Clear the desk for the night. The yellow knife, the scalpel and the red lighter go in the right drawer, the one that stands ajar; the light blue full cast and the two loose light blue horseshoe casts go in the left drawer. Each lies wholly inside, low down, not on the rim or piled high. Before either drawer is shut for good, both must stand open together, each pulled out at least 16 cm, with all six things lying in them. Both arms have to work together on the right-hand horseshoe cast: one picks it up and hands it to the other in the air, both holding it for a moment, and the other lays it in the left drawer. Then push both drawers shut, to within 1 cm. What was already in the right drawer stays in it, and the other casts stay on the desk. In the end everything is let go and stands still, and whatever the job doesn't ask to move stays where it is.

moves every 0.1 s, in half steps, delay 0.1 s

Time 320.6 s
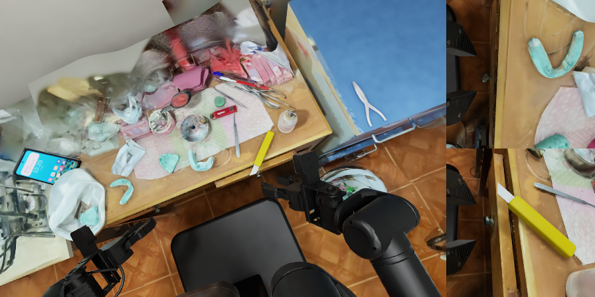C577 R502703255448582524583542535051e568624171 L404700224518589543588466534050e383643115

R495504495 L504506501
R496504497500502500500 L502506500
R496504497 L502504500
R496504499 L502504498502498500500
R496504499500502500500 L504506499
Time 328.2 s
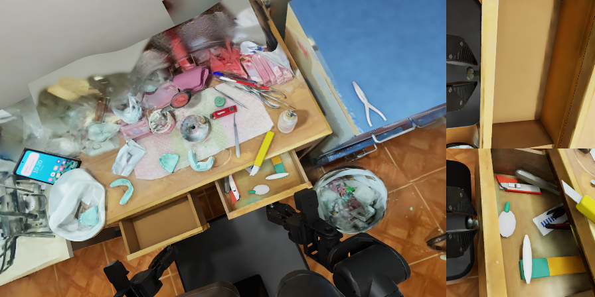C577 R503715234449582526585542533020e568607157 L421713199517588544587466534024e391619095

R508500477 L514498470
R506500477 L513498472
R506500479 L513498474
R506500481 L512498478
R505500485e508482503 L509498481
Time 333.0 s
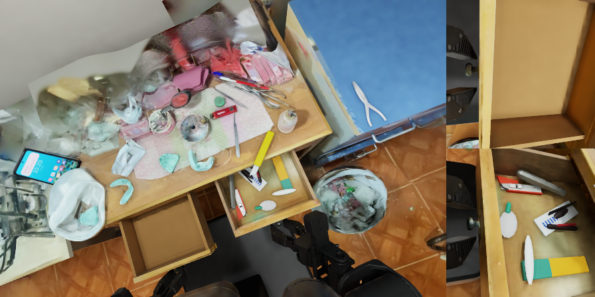C577 R508715221449582526585543532041e571594157 L428712184518588544587465534041e390603090

R506488503498500500500 L497492495498502500500
R508478499496500499500 L497478493496506497500
R511472498494500499500 L499470496498508498500
R511472496492500499500 L497470495498508498500
R513472498492500499500 L499470494497508495500
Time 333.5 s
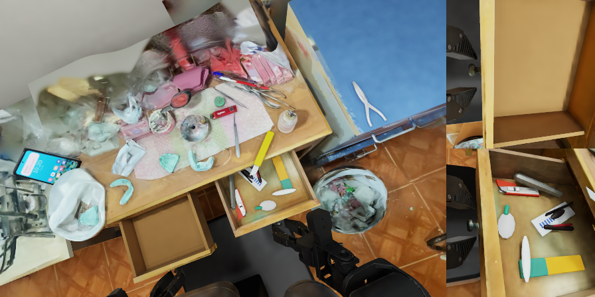C577 R509710221449583523585544530041e572590157 L427708182522589541588464531041e386600091

R513474498494500499500 L497470495496508497500
R513474498494500497500 L497470495498508498500
R509476497494500499500 L499474496498506498500
R508476499494500499500 L498478498498506498500
R510474500492500499500 L495480503498508498500e465490512
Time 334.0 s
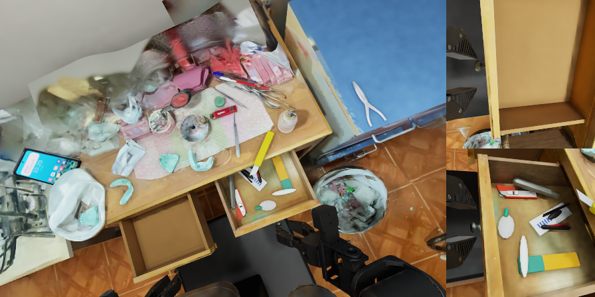C577 R511703221449584518585545527041e573583159 L427701181527589537589462526041e380595092

R512472500492500499500 L493480505498508500500e463494514
R512472500494500497500 L493480507498508502500
R512474500494500497500 L495478505498508500500
R510474500492502499500 L493478507500508500500
R512476500494502499500 L493482505500506500500
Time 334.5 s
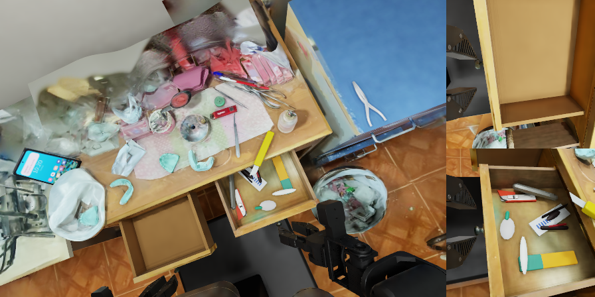C577 R514696221450586513585546523041e574578161 L425697182530589533590462521041e373594095

R507480505494500499500 L492486513498508502500e462508520
R504480509492502499500 L486488520497510504500e450524528
R506480513492502497500 L483486529499512504500
R506480513492502497500 L483486527499510504500
R504482513492502499500 L480486531501510504500
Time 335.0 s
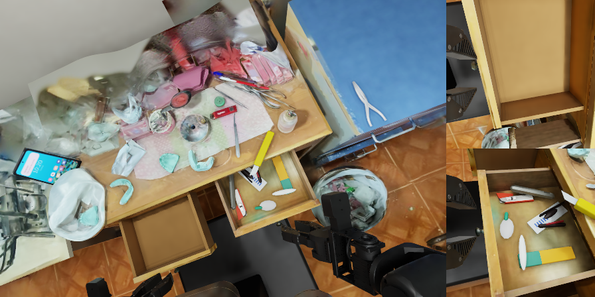C577 R515691224451587509586547518041e576575165 L423694186531591528592464516041e364598101

R504482513492502499500 L483486527499512504500
R507488507 L486492520501508504500
R506492511496502497500 L484496521501506504500
R501492516492504497500 L486496522497508504500
R500492522492504497500 L481496529499510506500
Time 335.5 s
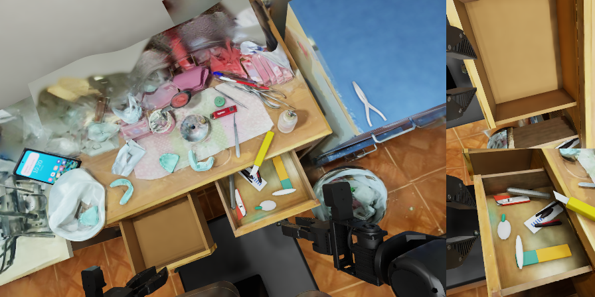C577 R515687227452588505587547513041e580575171 L420691191531592523594466509041e354603109

R500492524492504497500 L481496529501510506500
R502492523492504497500 L481496529499508506500
R500492524494504499500e515510531 L481494529499508506500
R500492524494506497500e513510529 L481494529499510506500
R500492520494504497500 L483496525499508504500
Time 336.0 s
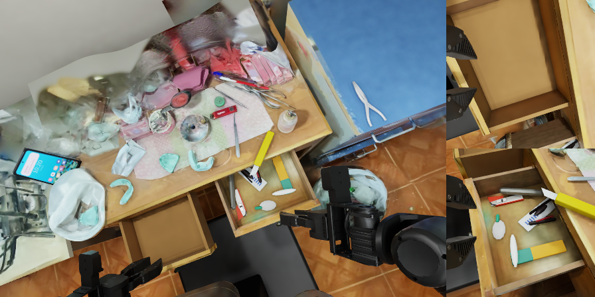C577 R514685232454589501589546505041e584576180 L416690197529594519595470502041e343604123

R498494524494504497500 L483498525501508504500e474496544
R499496526495506495500 L483496525499508504500
R495496528497506495500 L483496527499510506500
R495496526495506493500 L481496529501510506500
R495496526495508493500 L481496527499510506500
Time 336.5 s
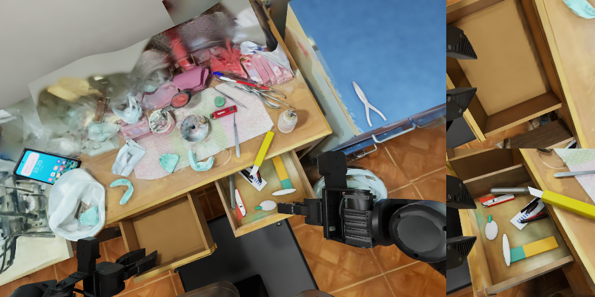C577 R512683239458591500591542499041e587578189 L412689203527595516596474494041e335601137

R495498528497506495500e506514532 L481496527499508506500
R495498526495506495500 L481494529499508504500
R494496523497506495500 L488496522500508502500
R494498523499506496500 L486498524501508504500
R493500525499506494500 L486496524499508504500
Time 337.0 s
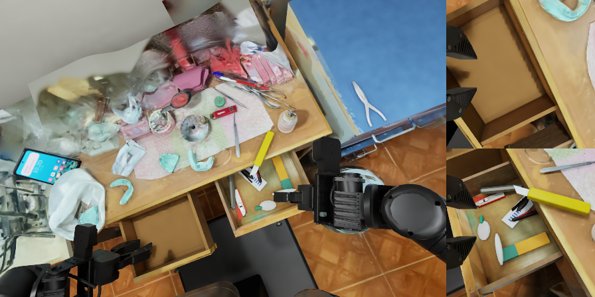C577 R511682245462592499592538492041e589580197 L408688209525596513596477487041e331595149

R491500527499506494500 L483496527501510506500
R489498526497506493500 L481496527501510506500
R489498525497508491500 L483496525499510504500
R491498527499508492500 L483496529501510504500
R488498524499506494500 L483496529501510506500
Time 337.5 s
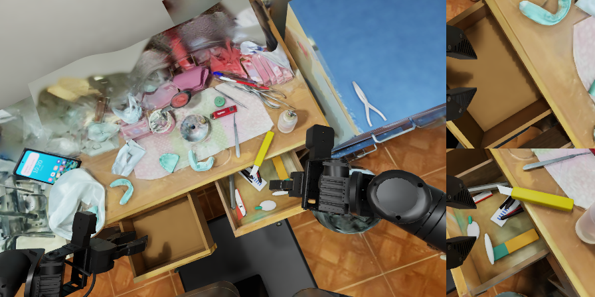C577 R509682251468595500594531485041e589583206 L404687215522597510596481478041e329589160

R491498517 L489498518499506504500
R491500515499504496500 L489498518501506504500
R494502521497506493500 L488498520501508504500
R488500524499506494500 L485496526501510504500
R491500527499508492500 L483496527501510504500
